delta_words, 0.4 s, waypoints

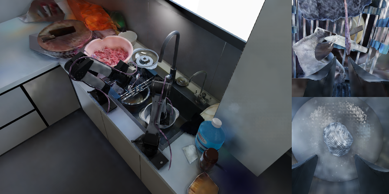R 91 1280 793, 6 88 46, 99 1 -13, 78. L -138 1151 1005, 36 83 42, 75 1 -66, 24. Camera 1328, 0 78 62, 100 0 0

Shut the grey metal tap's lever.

R right 3 up 108 away 18 tipaway 3 tipright 1 close 1 L right 3 up 81 away 4 tipaway 3 tipright 3 open 39
